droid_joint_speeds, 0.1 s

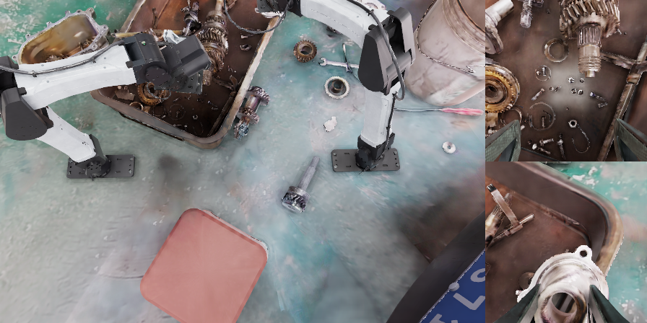R joints 39 114 98 -33 24 22, 456 -124 178, 72 6 -69, 11 -99 3, 35. L joints -67 91 79 -65 -24 -56, 193 123 172, 46 -5 -89, -13 -99 -2, 74. Camera -240 -30 894, 27 0 -96, -2 -100 -1

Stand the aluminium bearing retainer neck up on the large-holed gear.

[-0.08, -0.21, -0.19, -0.03, -0.05, -0.06, 0.76, 0.00, 0.00, 0.00, 0.00, 0.00, 0.00, 0.25]
